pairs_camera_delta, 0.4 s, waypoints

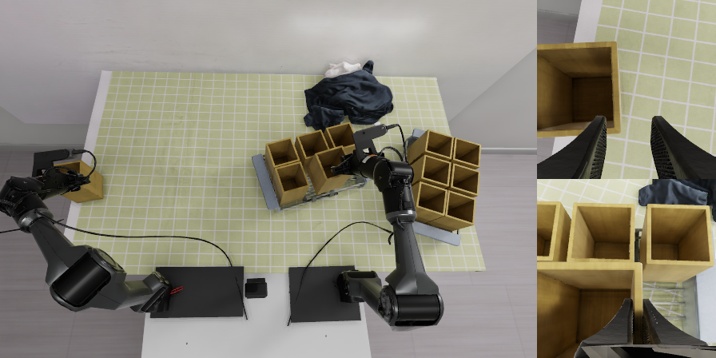R 221 -57 826, -21 -21 96, 95 -29 14, 6. L -557 0 826, -12 -15 98, 99 -12 10, 29. Camera 982, 4 -35 -94

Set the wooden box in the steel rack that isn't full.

R: position x=-3 y=+1 z=+22 rotation rx=-0.8 ry=+0.4 rz=+1.1 grip=-6 | L: position x=-12 y=-4 z=+10 rotation rx=+0.7 ry=-0.1 rz=-1.6 grip=+1
